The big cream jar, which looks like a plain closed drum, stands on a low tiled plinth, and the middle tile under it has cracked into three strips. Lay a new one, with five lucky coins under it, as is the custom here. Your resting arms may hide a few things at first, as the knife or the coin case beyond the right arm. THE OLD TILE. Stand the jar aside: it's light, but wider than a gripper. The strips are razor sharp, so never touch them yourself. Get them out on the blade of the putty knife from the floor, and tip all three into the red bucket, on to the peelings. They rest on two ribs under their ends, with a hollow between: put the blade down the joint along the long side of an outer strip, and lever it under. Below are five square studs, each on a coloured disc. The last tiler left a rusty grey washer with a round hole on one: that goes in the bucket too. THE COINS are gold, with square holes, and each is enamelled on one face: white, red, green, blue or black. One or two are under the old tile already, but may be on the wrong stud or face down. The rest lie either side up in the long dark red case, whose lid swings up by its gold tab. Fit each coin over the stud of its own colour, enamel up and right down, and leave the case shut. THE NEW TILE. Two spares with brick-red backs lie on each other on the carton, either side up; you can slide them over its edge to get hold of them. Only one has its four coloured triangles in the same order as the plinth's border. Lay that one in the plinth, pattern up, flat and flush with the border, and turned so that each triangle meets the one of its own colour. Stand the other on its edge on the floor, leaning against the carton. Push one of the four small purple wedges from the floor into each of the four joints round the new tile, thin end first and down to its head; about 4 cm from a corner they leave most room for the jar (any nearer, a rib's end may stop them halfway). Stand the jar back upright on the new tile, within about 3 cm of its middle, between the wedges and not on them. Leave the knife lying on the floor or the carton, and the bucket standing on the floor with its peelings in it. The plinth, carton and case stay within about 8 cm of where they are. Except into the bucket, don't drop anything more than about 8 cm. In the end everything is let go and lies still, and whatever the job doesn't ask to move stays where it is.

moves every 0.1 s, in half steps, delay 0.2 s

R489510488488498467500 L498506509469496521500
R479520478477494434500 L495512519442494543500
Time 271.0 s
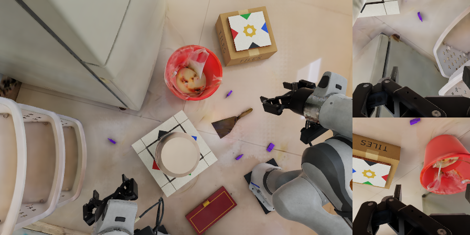C582 R587677295475587542415500448087e650633159 L460674224476586545413501452088e517633085

R459516477465492422500 L496522527426510530500
R460516480461488431500 L492538516425530500500
R457520480446476456500 L491540505436548473500
R441520477435468478500 L507534516448556465500
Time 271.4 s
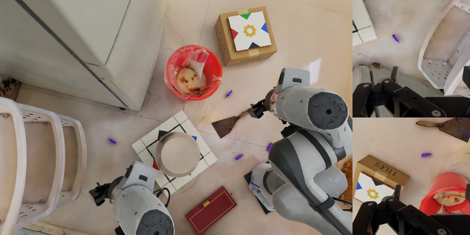C582 R582682290514596524425526439087e638620173 L460680226461592509412466466088e516620103

R437520485434464508500 L517528517466560454500
R433520484440462529500 L520524519474560447500
R438518480449462549500 L529524516489562444500
R441520480456464557500 L536528516500562443500
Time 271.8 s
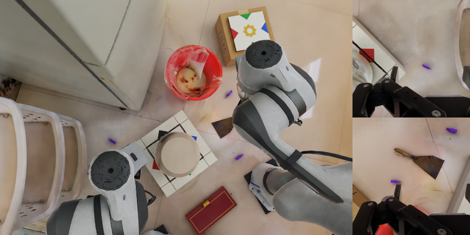C582 R567689285519596480450492414087e625608201 L463689229491598485403495524088e500609123

R439524476468464564500 L550536505525556445500
R439530470477464566500 L555540499543550447500
R440534456490466569500 L567544488562540453500
R443534450499466574500 L570544485568530455500
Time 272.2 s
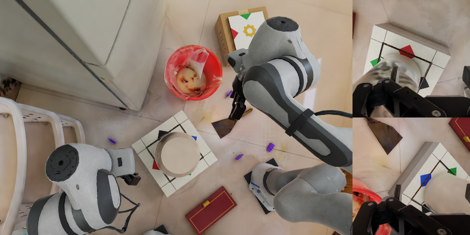C582 R556693280489590458484456411087e625607208 L471695232522597492424522561088e493608125

R447536436517468571500 L571544483572526456500
R449538427529470568500 L570544485572526456500
R451540415543472561500 L539526493542512475500
R455540413548476558500 L510508500511502493500
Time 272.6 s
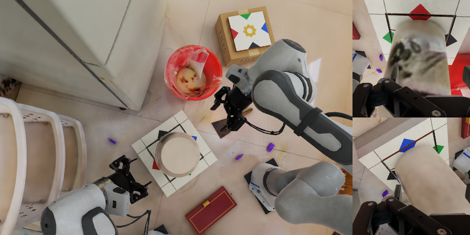C582 R544700269457577454531465412087e633609203 L486704229555578528448506585088e491613106

R474524450530488533500 L498488509
R493508486506500508500
R498494512 L498504499
R499498504
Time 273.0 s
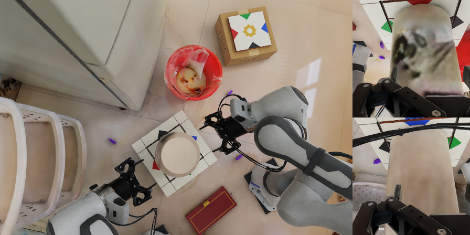C582 R537706255439571466549501413087e647614191 L489706229562571535451500587088e487615101

hold
hold
hold
hold
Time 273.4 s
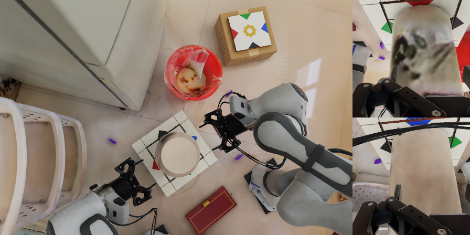C582 R537706256439571465550500413087e645613193 L489706228562571535451500587088e486615102

hold
R482512490 L517512511
R463524482 L531524523
R451532478 L541534532
R452530483 L539534532
R468514489 L526516522
R479504493 L517506514
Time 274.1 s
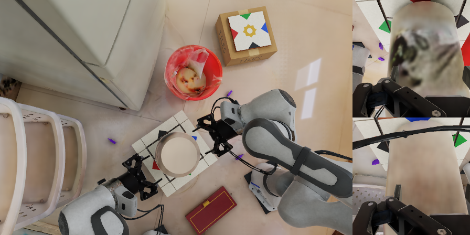C582 R530711252439571465550500413087e643612196 L495711232562571534451500587088e484613106

R485498496 L512496510
R484500494 L514500509
R484502494 L514502509
R485500493 L516502508
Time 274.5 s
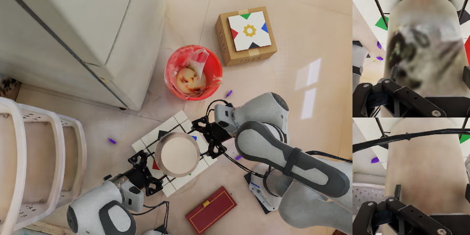C582 R526712250439571465549500413087e641611198 L498712235562571535451500587088e483612109

R488500493 L516500506
R488500493 L516500506
R488500493 L516500506
R488500493 L516500506
R488500493 L516500506
R488500493 L516500506
R488500493 L516500506
R488500493 L516500506
R488500493 L516500506
R488500493 L516500506
R488500493 L516500506
R488500493 L516500506
R488500493 L516500506
R485498490 L519498508
R480496489 L524496509
R480492489 L522492508
R480488489 L522490508
R480484486 L522486508
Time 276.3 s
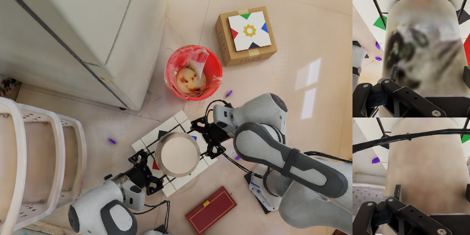C582 R525712250439572466549500413088e640610199 L498712236561571535451499587088e483612109

R480480486 L522482508
R480476486 L522478508
R480472486 L522474508
R481470485496498505500 L523472506
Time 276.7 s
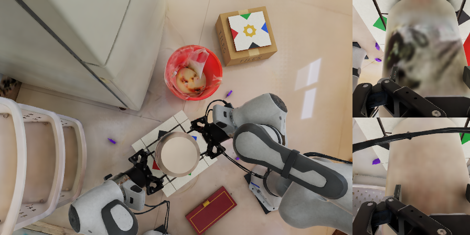C582 R525712251440573467549501413088e641611198 L498712236560572535451499587088e483612109

R481470485496498505500 L523472506
R481470485 L525472505
R481470485 L523472506
R481476485 L523476506
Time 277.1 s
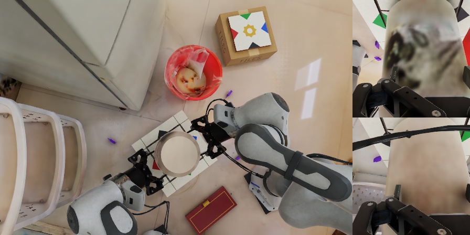C582 R525709251439572467549501413088e642611197 L498709236560572535450499587088e484613108

R483480483 L523482506
R483484483 L525486505
R483484483 L525486505
R481484485 L525484505
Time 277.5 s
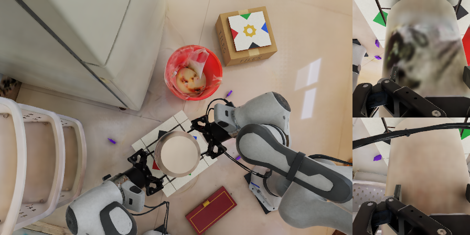C582 R525708251439572467549501413088e642611197 L498708236560572535450499587088e484613107

R481484485 L523484506
R481484485 L523484506e507500501
R481484485 L523484506
R481484485 L523484506
R481484485 L523486506
R481484485 L523486506
R481484485 L523486506
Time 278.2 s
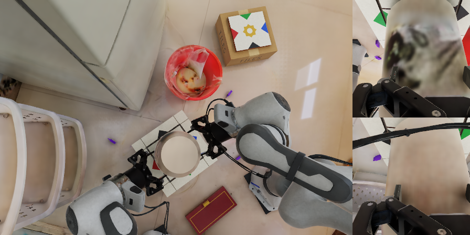C582 R525708251439572466549501413088e643611196 L498708236560572535450499587088e485613107

R481484485 L523486506
R490482490 L532484511
R497482495 L539484516
R521478509 L563480531
R539474519 L579478542
R552476525495502503500 L594480549
R552480525495502503500 L593484548499504494500
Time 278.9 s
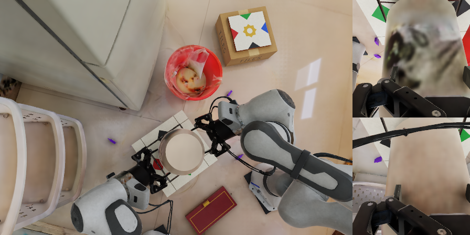C582 R532707255440572467549501413088e644612194 L505707240560572535450499587088e485612111

R551484526496502505500 L591486549499504494500
R551482529497502503500 L593484553501506496500
R555484527497502503500 L596486550500506497500
R554484526 L596486550500504497500
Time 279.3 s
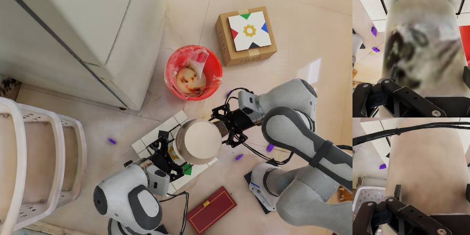C582 R545706262439572468547500412088e647614190 L518706248561572533452500588088e484609120

R552484528496502505500 L596486550501504496500
R552484528496502505500 L596486550501504496500
R552486528496502505500 L594486549501506496500
R551486529496502505500 L596484550501504496500
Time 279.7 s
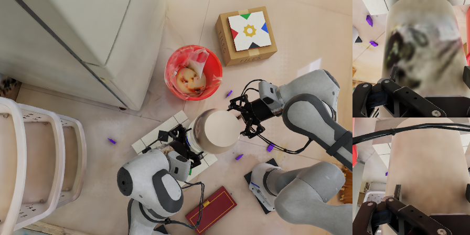C582 R560706270438572470544501410088e647615188 L533706257562572531455500589088e487607132

R551486529 L596484550501504496500
R553488530496500505500 L596486550
R553488530496502505500 L596486550501504496500
R551488529496502505500 L596486550501504496500
